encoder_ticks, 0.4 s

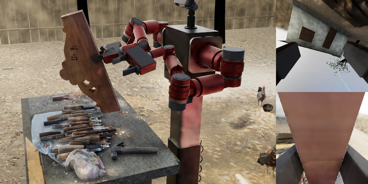R joints 1 121 148 57 42 -99 -74, 529 -96 448, 87 -42 -26, -37 -90 24, 32. L joints 0 80 -7 -114 -12 118 69, 498 271 485, 96 21 -18, -27 88 -39, 78. Camera 910 1612 876, -33 -88 -34, -94 35 0
2061,3421,3729,2694,2525,923,1211,32,2046,2959,1963,749,1917,3389,2829,78

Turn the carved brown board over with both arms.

2061,3421,3729,2694,2525,923,1211,0,2080,2999,2008,810,1969,3370,2799,78
